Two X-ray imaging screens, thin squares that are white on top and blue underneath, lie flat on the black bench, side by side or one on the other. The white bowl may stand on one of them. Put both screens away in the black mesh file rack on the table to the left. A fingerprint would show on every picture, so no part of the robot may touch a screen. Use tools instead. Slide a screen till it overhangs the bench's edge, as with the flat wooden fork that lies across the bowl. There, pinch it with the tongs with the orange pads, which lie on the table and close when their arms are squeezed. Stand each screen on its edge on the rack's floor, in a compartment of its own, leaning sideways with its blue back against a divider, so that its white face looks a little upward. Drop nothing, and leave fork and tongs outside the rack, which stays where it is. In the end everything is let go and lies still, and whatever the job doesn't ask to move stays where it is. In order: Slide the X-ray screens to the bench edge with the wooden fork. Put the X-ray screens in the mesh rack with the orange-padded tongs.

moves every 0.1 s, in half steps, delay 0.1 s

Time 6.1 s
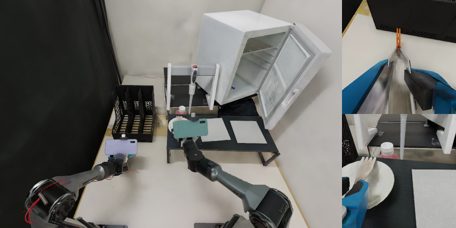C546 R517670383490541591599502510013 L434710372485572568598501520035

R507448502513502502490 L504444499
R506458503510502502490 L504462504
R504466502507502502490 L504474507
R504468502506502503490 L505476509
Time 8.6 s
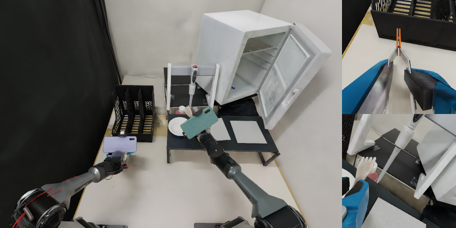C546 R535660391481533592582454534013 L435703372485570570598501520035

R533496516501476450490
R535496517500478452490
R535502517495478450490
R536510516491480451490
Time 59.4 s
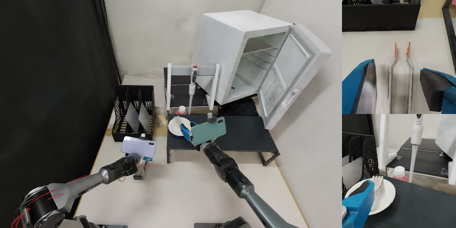C546 R523654375463525590593503537035 L461700362500577563600503497084

L503484500
L503486500
L503492500
L503496500
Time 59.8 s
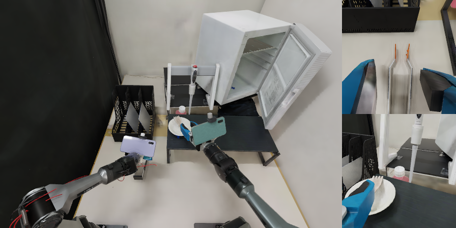C546 R523654375463525590593503537035 L461698362500577564600502498084

hold
hold
hold
hold
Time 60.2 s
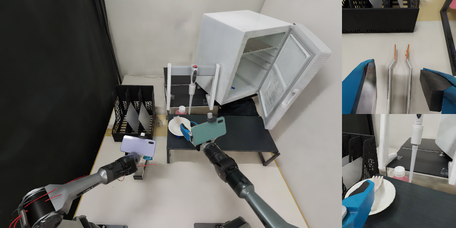C546 R523654375463525590593503537035 L462698362501577564600501497084

hold
hold
hold
hold
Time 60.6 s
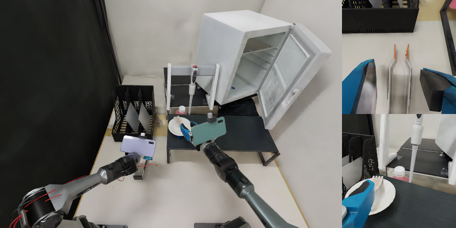C546 R523654375463525590593503537035 L462698362501577564600501497084

hold
hold
hold
hold
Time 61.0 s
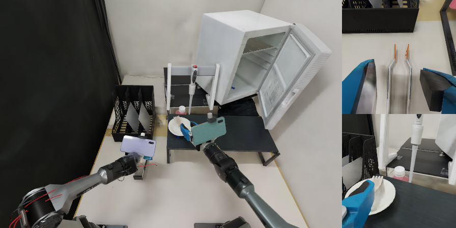C546 R523654375463525590593503537035 L462698362501577564600501497084

done
